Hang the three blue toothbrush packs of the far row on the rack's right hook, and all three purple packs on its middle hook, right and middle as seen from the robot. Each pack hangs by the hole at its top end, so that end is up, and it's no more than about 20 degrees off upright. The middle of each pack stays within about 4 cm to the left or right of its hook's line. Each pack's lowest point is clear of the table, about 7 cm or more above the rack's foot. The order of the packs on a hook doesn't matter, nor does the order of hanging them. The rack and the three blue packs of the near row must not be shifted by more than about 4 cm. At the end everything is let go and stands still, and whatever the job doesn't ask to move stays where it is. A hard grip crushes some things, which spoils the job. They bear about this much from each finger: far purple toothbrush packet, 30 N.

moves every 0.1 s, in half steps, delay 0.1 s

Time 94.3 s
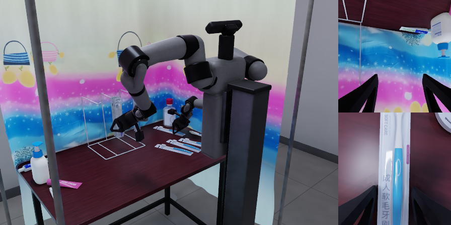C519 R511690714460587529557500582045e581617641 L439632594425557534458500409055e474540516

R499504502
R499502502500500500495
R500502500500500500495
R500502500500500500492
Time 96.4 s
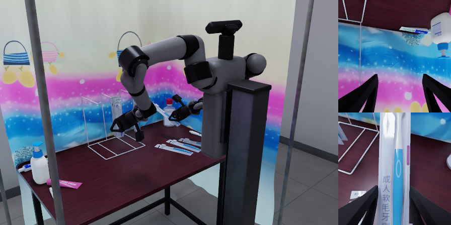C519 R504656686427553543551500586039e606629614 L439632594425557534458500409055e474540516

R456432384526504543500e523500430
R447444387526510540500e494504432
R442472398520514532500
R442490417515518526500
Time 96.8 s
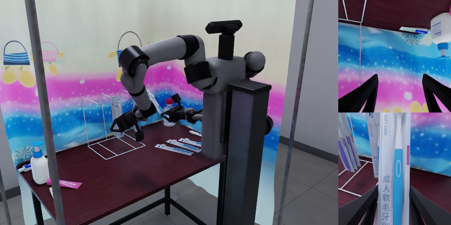C519 R492640660416515552552499585039e609630598 L439632594425557534458500409055e474540516

R467496459510514513500e466506479 Le500500500
R477502493504506508500e473506498
R477506515506504508500
R481510510505502504500
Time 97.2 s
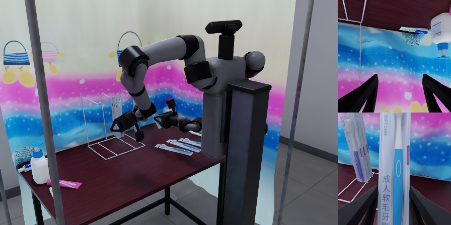C519 R484640650418504557557500582039e603631592 L439632594425557534458500409055e474540516

R495498509
R502490510
R501494508
R502496507
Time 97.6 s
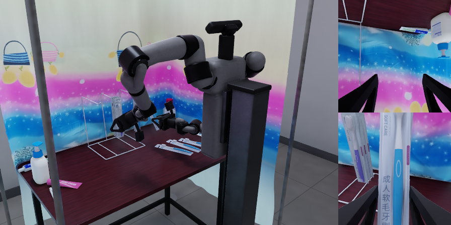C519 R482642650418503557557500582039e600632593 L439632594425557534458500409055e474540516

R502496507
R503498505
R502498504
R502498504
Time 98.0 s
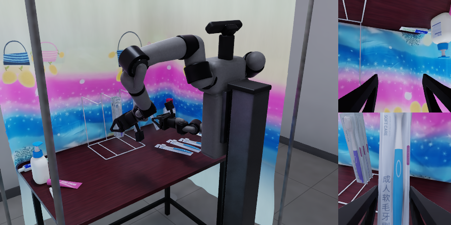C519 R482642651418503558558499582039e600632593 L439632594425557534458500409055e474540516

hold
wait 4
R496504505500500503500
R492508506
R492506506
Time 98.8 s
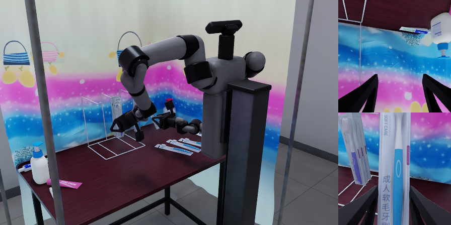C519 R482641652419501558558499581039e600632593 L439632594425557534458500409055e474540516

R492506504500498503500
R490506505
R490510505
R489508504500496503500
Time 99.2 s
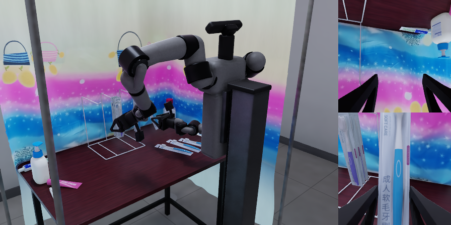C519 R481642654419500559559498581039e598632594 L439632594425557534458500409055e474540516

R489508504
R493506502
R496502499
R497500497
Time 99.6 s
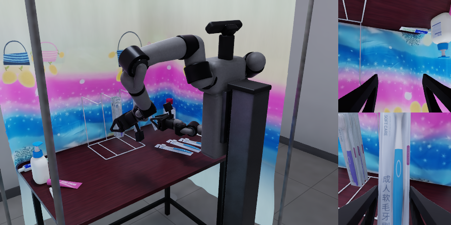C519 R480644655419499558558498581039e597632595 L439632594425557534458500409055e474540516

hold
R497500497
R497502497
hold
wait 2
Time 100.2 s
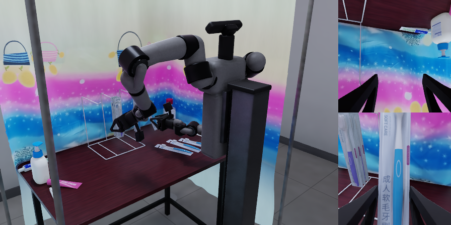C519 R480643655418499557557499582039e597632595 L439632594425557534458500409055e474540516

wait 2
R497504500
R495506503500500503500
R492506506
R492506509
R491504508500498503500
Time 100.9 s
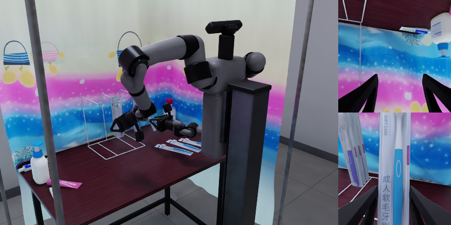C519 R479645655418498557557500582039e595633596 L439632594425557534458500409055e474540516

R494506508
R494506508
R494506508502500501500
R491506508e485502496
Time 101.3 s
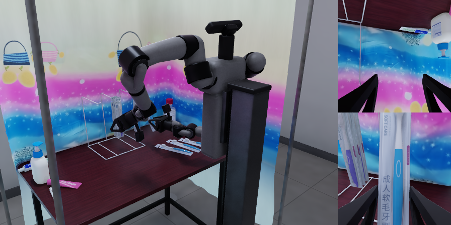C519 R477646656418497556556500583039e593633596 L439632594425557534458500409055e474540516

R491506508500500503500e485502496
R492504506
R493508505502498501500
R498504506
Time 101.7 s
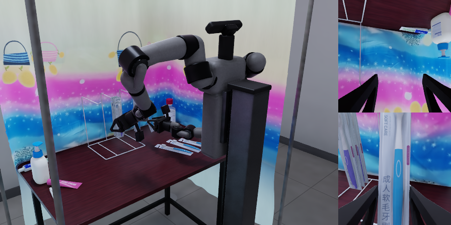C519 R475647658417496556556501583039e591633596 L439632594425557534458500409055e474540516

R499500504
hold
hold
R493506505503500505500
R487510510506500508500
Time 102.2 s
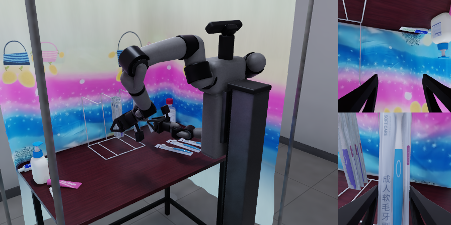C519 R475648658417495556556501583039e591633597 L439632594425557534458500409055e474540516

R483512514508500509500
R481508516508500509500
R481508516508500509500
R481506516508500509500
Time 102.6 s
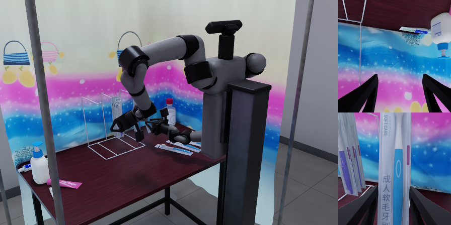C519 R472650661418485555556502583039e584633600 L439632594425557534458500409055e474540516

R481504516509500511500e454496511
R480504517509502511500e451494514
R487500510505502507517
R492498504502500501517
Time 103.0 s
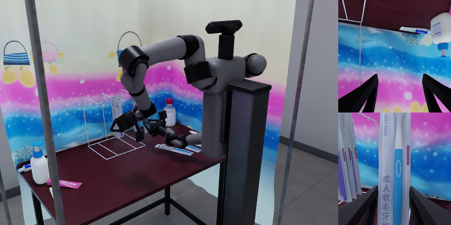C519 R469651664419477554556502583041e576632602 L439632594425557534458500409055e474540516

R498498499501500498512
hold
hold
hold
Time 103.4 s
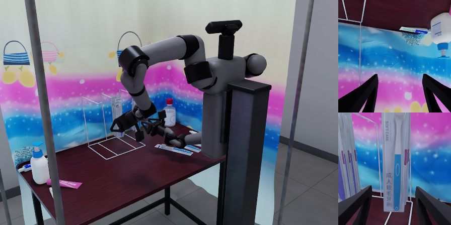C519 R468651664420476554556502583055e575632603 L439632594425557534458500409055e474540516

hold
R521506491498500496500
R522506490e527506489 Le500500500
R537516481497500495500e542506481
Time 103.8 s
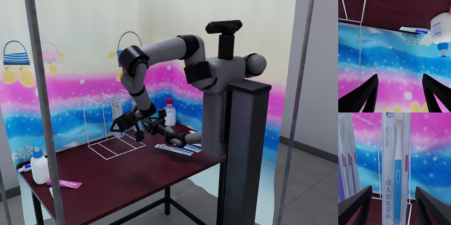C519 R468649664420475554556501583055e576632603 L439632594425557534458500409055e474540516

R561516496484500479500
R586502516474502465500
R584490524474500462500
R571494524475498461500e568494469
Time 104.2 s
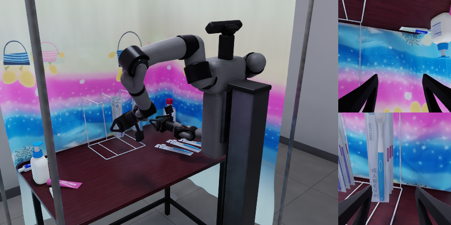C519 R481648666418494557557500582055e592633598 L439632594425557534458500409055e474540516

R554500520479498469500e539496470
R542500512484500479500
R517506501491498489500
R508508499
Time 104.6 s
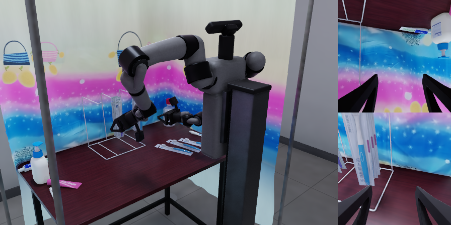C519 R490646671419515556557499582055e600632595 L439632594425557534458500409055e474540516

R501510496
R501508496
R501510496
R501508496
R501508496
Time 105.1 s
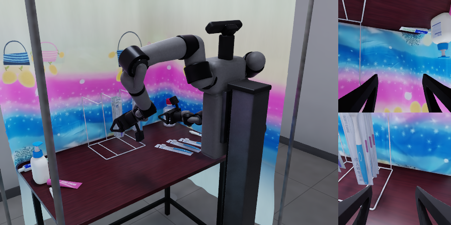C519 R491646671419517556557499582055e601632595 L439632594425557534458500409055e474540516

R500504497
hold
hold
hold
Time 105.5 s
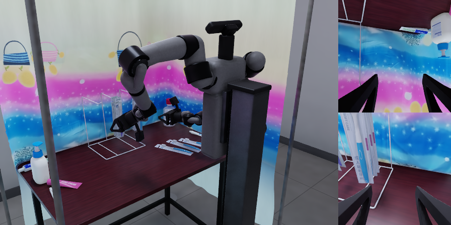C519 R491646671419517556556500583055e601632595 L439632594425557534458500409055e474540516

hold
hold
hold
hold
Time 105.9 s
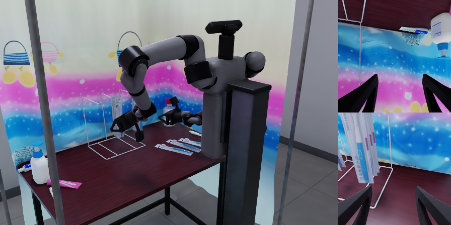C519 R491646671419517556556500583055e601632595 L439632594425557534458500409055e474540516

hold
hold
hold
hold
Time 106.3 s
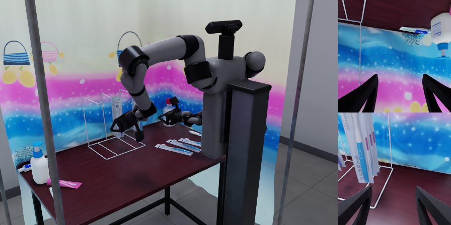C519 R491646671419517556556500583055e601632595 L439632594425557534458500409055e474540516

hold
hold
hold
hold
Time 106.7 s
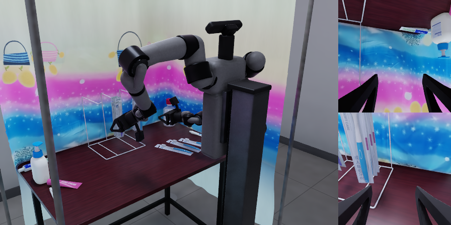C519 R491646671419517556556500583055e601632595 L439632594425557534458500409055e474540516

done
